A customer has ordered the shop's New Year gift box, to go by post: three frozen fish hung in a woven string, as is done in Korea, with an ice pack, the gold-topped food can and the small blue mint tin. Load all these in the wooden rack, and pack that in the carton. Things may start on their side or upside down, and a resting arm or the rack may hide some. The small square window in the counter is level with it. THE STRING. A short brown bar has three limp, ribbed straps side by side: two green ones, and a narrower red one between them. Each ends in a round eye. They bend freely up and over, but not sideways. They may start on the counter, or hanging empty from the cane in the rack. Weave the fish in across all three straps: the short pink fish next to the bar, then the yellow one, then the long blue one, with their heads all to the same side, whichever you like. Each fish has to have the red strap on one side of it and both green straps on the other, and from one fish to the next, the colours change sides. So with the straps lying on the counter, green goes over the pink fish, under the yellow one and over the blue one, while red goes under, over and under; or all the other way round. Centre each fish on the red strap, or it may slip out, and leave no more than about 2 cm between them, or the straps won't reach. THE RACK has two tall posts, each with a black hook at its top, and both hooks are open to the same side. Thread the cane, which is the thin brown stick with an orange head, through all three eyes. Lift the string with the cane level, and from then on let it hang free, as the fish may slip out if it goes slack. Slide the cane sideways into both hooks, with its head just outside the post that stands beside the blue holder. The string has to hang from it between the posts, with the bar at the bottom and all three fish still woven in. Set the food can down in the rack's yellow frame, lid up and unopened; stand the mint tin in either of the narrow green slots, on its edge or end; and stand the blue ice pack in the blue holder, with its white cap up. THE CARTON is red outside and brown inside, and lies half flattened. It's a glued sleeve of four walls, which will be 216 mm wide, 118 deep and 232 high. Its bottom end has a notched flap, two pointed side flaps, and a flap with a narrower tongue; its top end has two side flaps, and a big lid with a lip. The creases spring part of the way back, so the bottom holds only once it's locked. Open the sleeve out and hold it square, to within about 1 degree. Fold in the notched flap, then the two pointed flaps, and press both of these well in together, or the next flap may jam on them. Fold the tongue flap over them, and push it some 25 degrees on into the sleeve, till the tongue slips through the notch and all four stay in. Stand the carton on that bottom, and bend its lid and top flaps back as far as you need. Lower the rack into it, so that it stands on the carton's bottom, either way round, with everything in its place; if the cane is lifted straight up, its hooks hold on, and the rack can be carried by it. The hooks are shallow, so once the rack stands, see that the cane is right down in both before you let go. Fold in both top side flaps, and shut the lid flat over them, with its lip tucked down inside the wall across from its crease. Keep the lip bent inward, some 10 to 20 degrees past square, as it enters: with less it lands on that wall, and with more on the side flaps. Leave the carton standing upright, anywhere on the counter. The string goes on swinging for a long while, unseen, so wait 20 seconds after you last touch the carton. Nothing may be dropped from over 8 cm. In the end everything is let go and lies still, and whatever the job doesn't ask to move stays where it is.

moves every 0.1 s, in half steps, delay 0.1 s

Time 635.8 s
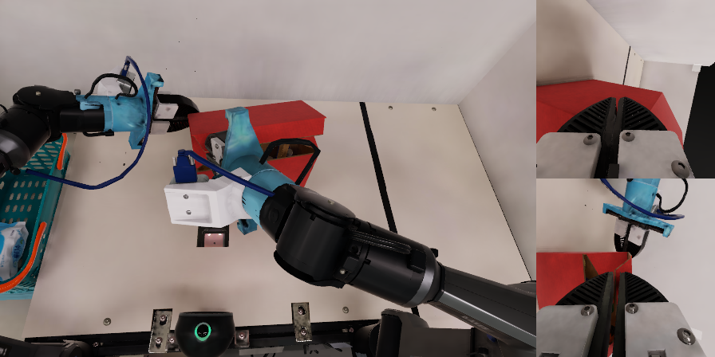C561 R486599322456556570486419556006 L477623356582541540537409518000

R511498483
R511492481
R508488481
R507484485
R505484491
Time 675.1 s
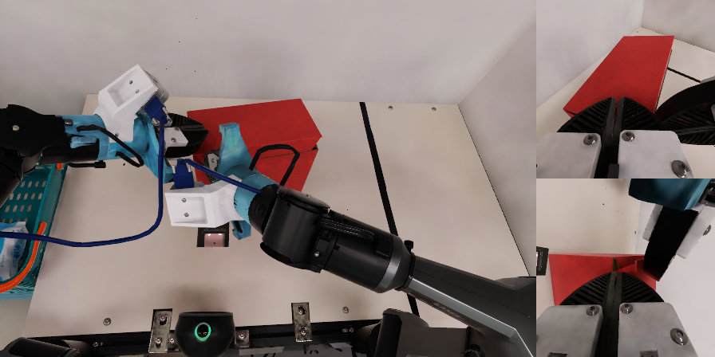C561 R485612323457564564484425564000 L482608335574549546556494417000

R501498506 L501520498
R501498506 L500520497
R501498506 L500520497
R501498506 L500520497
R501498506 L500520497
R501498506 L500520497
R501498506 L500520497
R501498506 L500520497
R501498506 L500520497
R501498506 L500520497
R501498506 L500520497
R501498506 L500520497
R501498506 L500520497
R501498506 L500520497
R501498506 L500520497
R501498506 L500520497
R501498506 L500520497
R501498506 L500520497
R501498506 L500520497
R501498506 L498520499
R501498506 L500520497
R501498506 L500520497
R501498506 L500520497
R501498506 L500520497
R501498506 L500520497
R501498506 L500520497
R499498507 L500520497
R499500507 L501518496
R498500509 L499516494
R500502510 L499514494
R500502510 L501514493
R498502512 L501512493
R498504512 L502510491
R498504512 L502508491
R500504513 L502508491
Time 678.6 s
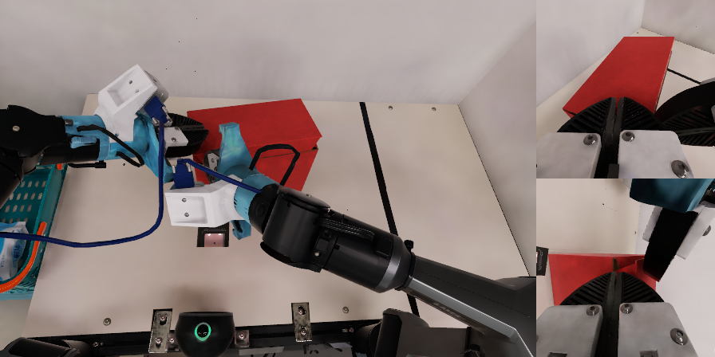C561 R485612323457564564484425564000 L482608335574549547557493418000

R500504513 L502508491
R498504512 L503508490499504504500
R500506510 L503508490499504504500
R500506510 L503508490499504504500
R500506510 L503508490499504504500
R500506510 L503508490499504504500
R500506510 L503508490499504504500
R500506510 L503508490499504504500
R500506510 L503508490499504504500
R500506510 L503508490499504504500
R500506510 L503508490499504504500
R500506510 L503508490499504504500
R500506510 L503508490499504504500
R500506510 L503508490499504504500
R500504510 L503508490499504504500
R500506510 L503508490499504504500
R500506510 L503508490499504504500
R500506510 L503508490499504504500
R500506510 L503508490499504504500
R498506512 L503508490499504504500
R498506512 L503508490499504504500
R498506512 L503508490499504504500
R499506514 L503508490499504504500
R499506514 L503508490499504504500
R497506516 L503508490499504504500
R497506516 L503508490499504504500
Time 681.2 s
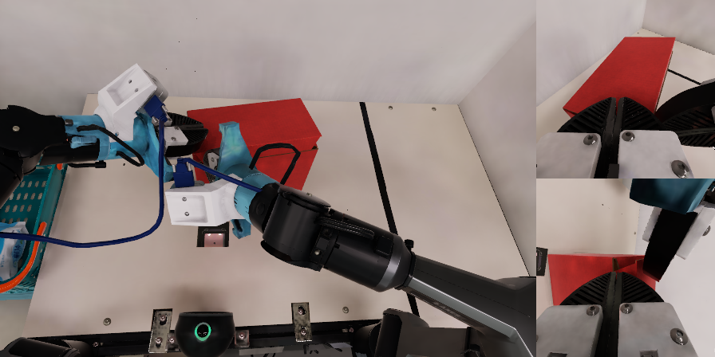C561 R484612323457564564484425564000 L482608335573549547557493418000

R497508516 L503508487499504504500
R499508517 L503508487498504506500
R498508519 L503508487498504506500
R499510517 L504508485499506504500
R499510517 L504510485499506504500
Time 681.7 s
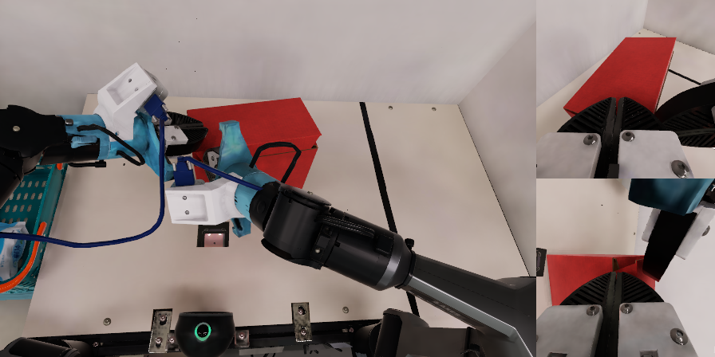C561 R484611324456563564484425564000 L482608336573549548558493419000

R499510517 L504510485499506504500
R499510514 L504510485498506506500
R499510514 L504510485496506505500
R499510514 L504510485496506505500
R499510514 L506510484496506505500
R499510514 L506510484496506505500
R499510514 L506510484497506503500
R499510514 L506510484499506504500
